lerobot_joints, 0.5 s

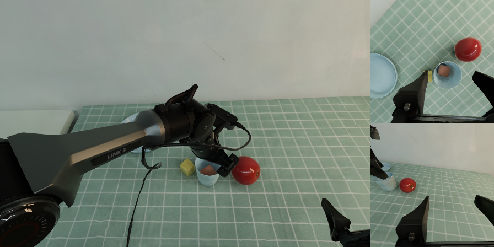R joints -1 0 1 6 26 -16, 168 -287 144, 92 3 -38, 7 -99 10, 100. L joints -47 108 -81 2 48 -3, 305 -16 111, 24 -25 -94, -71 -70 0, 99. Camera 10 33 570, 67 3 -75, 0 -100 -4
{"right_j1.pos": -1.1, "right_j2.pos": 0.1, "right_j3.pos": 0.5, "right_j4.pos": 6.4, "right_j5.pos": 25.8, "right_j6.pos": -15.8, "right_grip.pos": 100, "left_j1.pos": -46.6, "left_j2.pos": 107.8, "left_j3.pos": -80.6, "left_j4.pos": 1.6, "left_j5.pos": 47.7, "left_j6.pos": -3.4, "left_grip.pos": 99}

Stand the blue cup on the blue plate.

{"right_j1.pos": -1.1, "right_j2.pos": 0.1, "right_j3.pos": 0.5, "right_j4.pos": 6.4, "right_j5.pos": 25.8, "right_j6.pos": -15.8, "right_grip.pos": 100, "left_j1.pos": -46.4, "left_j2.pos": 110.2, "left_j3.pos": -75.5, "left_j4.pos": 1.3, "left_j5.pos": 40.4, "left_j6.pos": -3.4, "left_grip.pos": 100}
